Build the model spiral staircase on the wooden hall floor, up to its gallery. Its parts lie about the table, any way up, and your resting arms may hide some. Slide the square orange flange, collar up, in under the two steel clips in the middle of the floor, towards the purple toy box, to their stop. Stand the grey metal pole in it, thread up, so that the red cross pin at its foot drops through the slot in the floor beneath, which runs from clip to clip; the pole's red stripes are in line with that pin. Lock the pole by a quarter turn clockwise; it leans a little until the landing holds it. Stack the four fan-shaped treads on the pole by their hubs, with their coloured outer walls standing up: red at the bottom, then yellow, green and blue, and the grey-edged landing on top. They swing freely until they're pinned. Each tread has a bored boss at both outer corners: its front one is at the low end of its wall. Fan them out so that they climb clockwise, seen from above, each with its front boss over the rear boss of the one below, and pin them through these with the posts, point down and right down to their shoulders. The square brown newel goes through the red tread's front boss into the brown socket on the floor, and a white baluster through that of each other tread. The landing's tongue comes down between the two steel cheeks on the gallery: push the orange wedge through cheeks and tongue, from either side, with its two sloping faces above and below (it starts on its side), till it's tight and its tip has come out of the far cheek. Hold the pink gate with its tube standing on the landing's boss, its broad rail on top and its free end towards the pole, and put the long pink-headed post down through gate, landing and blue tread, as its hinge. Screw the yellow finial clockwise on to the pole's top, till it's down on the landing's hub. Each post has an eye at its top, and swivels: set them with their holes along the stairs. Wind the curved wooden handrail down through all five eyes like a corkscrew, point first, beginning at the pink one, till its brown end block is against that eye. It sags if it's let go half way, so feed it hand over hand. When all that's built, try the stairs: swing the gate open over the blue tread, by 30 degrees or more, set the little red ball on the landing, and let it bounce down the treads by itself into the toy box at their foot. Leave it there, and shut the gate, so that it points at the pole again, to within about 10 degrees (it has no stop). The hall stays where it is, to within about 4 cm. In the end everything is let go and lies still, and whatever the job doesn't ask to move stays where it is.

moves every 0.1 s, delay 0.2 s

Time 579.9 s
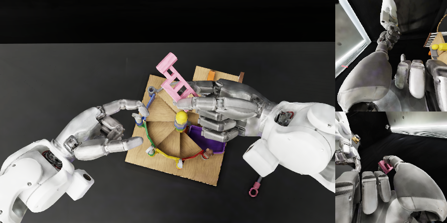C578 R499647287408460498540410480004e614631226 L481672279599487494512554583055e380650202

R499515497468503513499e500519496
R499515496468502513499e500519495
R500515496469501513499e500518495
R500515496469501514499e500518494
